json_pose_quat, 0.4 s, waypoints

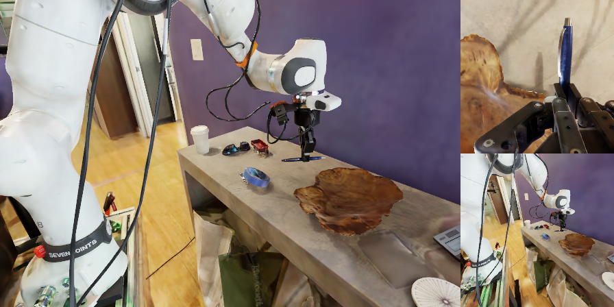R 630 117 111, -1 -1 -100, 35 94 -1, 11. Camera 210 -505 498, 24 87 -44, 94 -31 -10
{"arm": {"position": [0.630, 0.117, 0.111], "rotation": [0.005, -0.180, -0.984, 0.004], "gripper": 0.011}}

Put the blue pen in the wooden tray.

{"arm": {"position": [0.681, 0.008, 0.111], "rotation": [0.003, 0.090, -0.996, 0.001], "gripper": 0.000}}
